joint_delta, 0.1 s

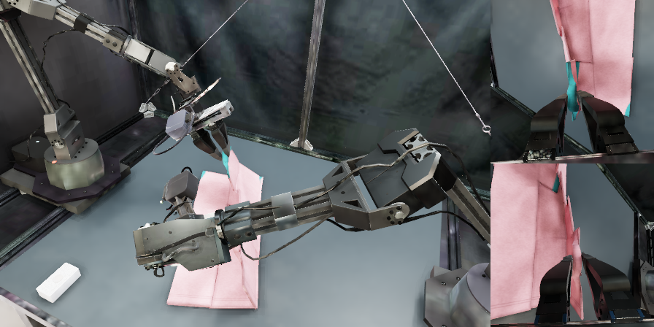R joints 27 47 -27 -43 107 82, -72 -20 102, 79 -15 -60, 31 -75 59, 11. L joints 25 -11 40 -26 35 122, 121 105 140, -3 -56 -83, -25 81 -54, 11. Camera -472 -222 588, 74 34 -57, 43 -90 2

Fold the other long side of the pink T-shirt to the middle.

R494523459493513481489 L509495548452453547489
